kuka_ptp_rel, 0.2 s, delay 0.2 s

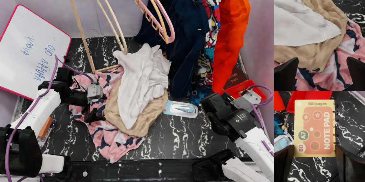R joints 29 44 45 -68 48 68, 176 -327 172, 59 -54 -60, -72 -69 -9, 75. L joints -7 78 53 -50 60 73, 233 145 144, 2 -88 -48, -100 -2 -1, 90. Camera -173 8 957, 51 0 -86, -2 -100 -1

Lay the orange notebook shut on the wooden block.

R: PTP_REL {A1 2.37, A2 -1.38, A3 1.30, A4 1.09, A5 -3.78, A6 -6.16}
R: GRIP(62.4)
L: PTP_REL {A1 -1.51, A2 0.74, A3 0.63, A4 -0.03, A5 0.66, A6 0.63}
L: GRIP(91.2)
